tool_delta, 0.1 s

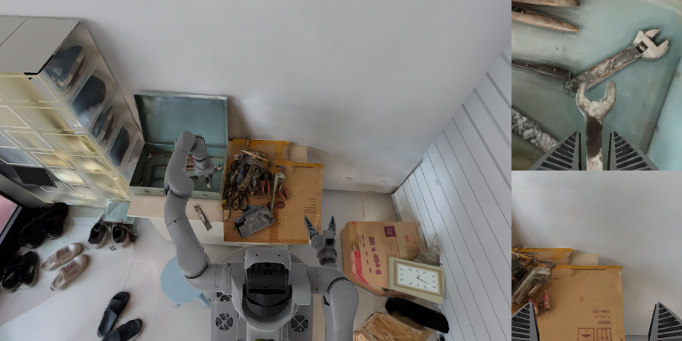R 300 1236 526, 2 34 94, 100 1 -3, 119. L -272 1337 800, -2 100 4, 97 1 25, 29. Camera 1411, 0 84 54, 100 0 0

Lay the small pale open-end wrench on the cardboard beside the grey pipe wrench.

L497509463500500508495
